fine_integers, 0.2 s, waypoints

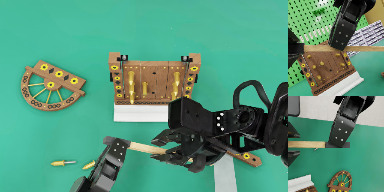R 392 26 186, 11 71 -69, 99 -7 9, 24. L 384 110 213, 92 -38 -7, 11 43 -90, 20. Camera 140 55 832, 50 0 -86, 1 -100 0
39172,2632,18604,-18144,-17554,-8579,2351,38438,11038,21279,-6290,16539,-11362,1956

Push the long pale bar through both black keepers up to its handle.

39157,2631,18591,-18142,-17552,-8572,2798,38444,11057,21275,-6302,16556,-11343,0
